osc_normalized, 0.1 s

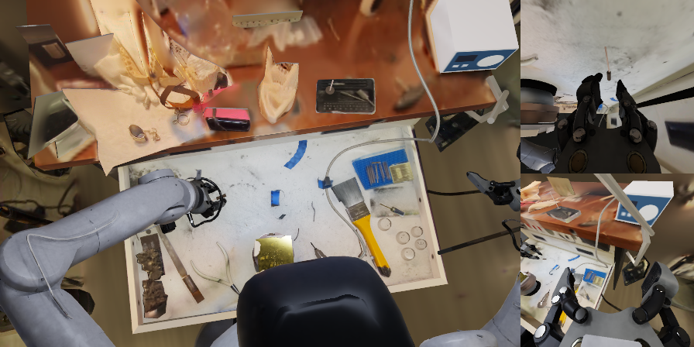R 355 -444 330, 90 37 -24, 38 -93 -2, 121. L 397 130 37, 9 -36 -93, 97 24 0, 23. Camera 184 41 1275, 20 -3 -98, -13 -99 0

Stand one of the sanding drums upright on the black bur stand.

[0.000, 0.000, 0.000, 0.000, 0.000, 0.000, -1.00, -0.002, -0.004, -0.011, 0.000, 0.000, 0.000, 0.60]
